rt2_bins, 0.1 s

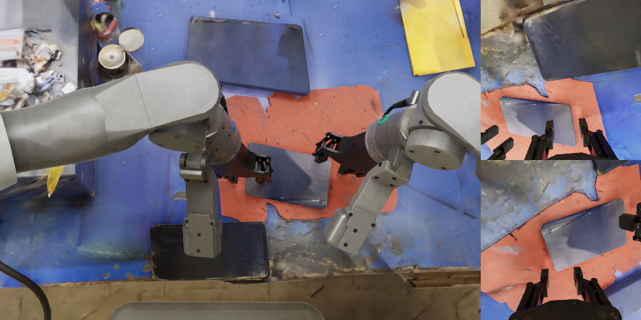R 378 -166 34, 11 27 -96, 34 89 30, 33. L 356 -45 33, -5 -29 -96, 16 94 -30, 34. Camera 143 -7 875, 27 -3 -96, -1 -100 3

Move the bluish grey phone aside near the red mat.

0 128 128 127 128 128 128 136 128 128 127 128 128 128 134
